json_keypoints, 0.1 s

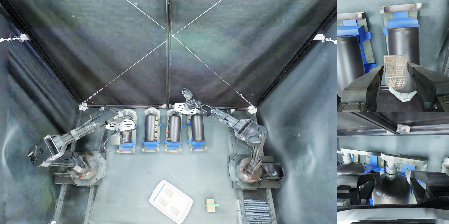R 331 -52 123, 17 52 -84, 9 -86 -51, 48. L 181 238 192, -1 -6 -100, 2 100 -6, 35. Camera -227 -1 1260, 45 0 -89, 2 -100 1
{"right": {"points": [310.1, -113.7, 224.2, 327.7, -22.7, 140.7, 334.0, -80.7, 106.3]}, "left": {"points": [182.3, 245.0, 311.9, 181.7, 265.4, 190.5, 180.6, 210.3, 193.8]}}

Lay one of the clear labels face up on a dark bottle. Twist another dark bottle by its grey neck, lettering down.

{"right": {"points": [310.6, -114.7, 225.5, 328.6, -23.6, 142.2, 334.8, -81.6, 107.7]}, "left": {"points": [218.4, 255.8, 292.1, 209.4, 283.1, 172.8, 209.1, 232.0, 172.0]}}
